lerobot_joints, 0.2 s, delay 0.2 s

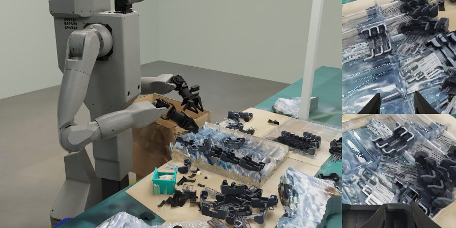R joints -1 -32 39 122 -29 -44 -16, 472 -12 193, 71 44 -56, 57 -82 8, 26. L joints -21 25 -6 -131 3 46 19, 443 156 220, 73 -40 -56, -55 -83 -12, 35. Camera 957 -1721 909, -32 88 -34, 94 34 0
{"right_j1.pos": -0.7, "right_j2.pos": -31.9, "right_j3.pos": 38.5, "right_j4.pos": 122.0, "right_j5.pos": -29.4, "right_j6.pos": -44.3, "right_j7.pos": -16.2, "right_grip.pos": 28, "left_j1.pos": -21.2, "left_j2.pos": 25.0, "left_j3.pos": -6.4, "left_j4.pos": -131.0, "left_j5.pos": 2.8, "left_j6.pos": 46.1, "left_j7.pos": 18.9, "left_grip.pos": 39}

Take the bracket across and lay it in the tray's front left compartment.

{"right_j1.pos": -9.6, "right_j2.pos": -31.4, "right_j3.pos": 44.3, "right_j4.pos": 117.7, "right_j5.pos": -29.1, "right_j6.pos": -43.9, "right_j7.pos": -11.4, "right_grip.pos": 0, "left_j1.pos": -19.1, "left_j2.pos": 28.0, "left_j3.pos": -8.0, "left_j4.pos": -131.3, "left_j5.pos": 4.7, "left_j6.pos": 47.6, "left_j7.pos": 19.5, "left_grip.pos": 40}
